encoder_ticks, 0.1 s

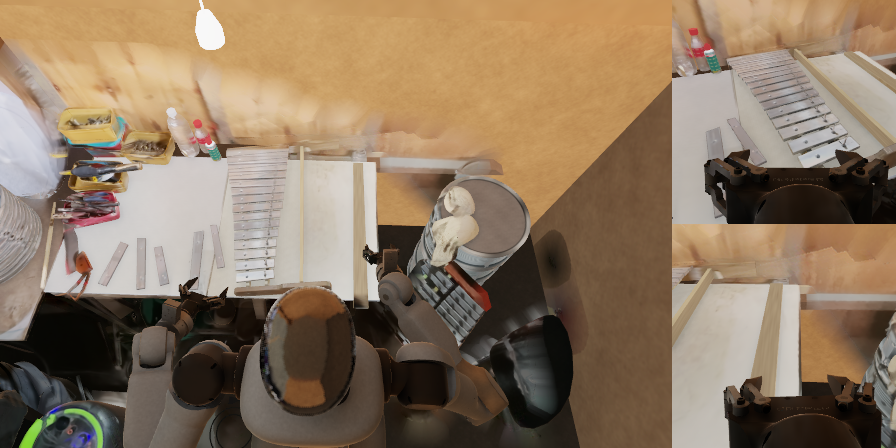R joints -70 53 4 123 59 -41 46, 484 -191 119, 77 5 -63, 7 -100 0, 78. L joints 128 -71 -74 -136 -28 30 30, 310 340 182, 80 -22 -56, -28 -96 -2, 102. Camera -115 -30 1385, 47 -1 -88, 2 -100 2
1255,2651,2091,3444,2715,1580,2569,78,3506,1246,1210,500,1729,2388,2391,102

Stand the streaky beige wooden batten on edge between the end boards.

1381,2741,1993,3332,2722,1587,2636,78,3506,1246,1210,500,1729,2388,2391,102
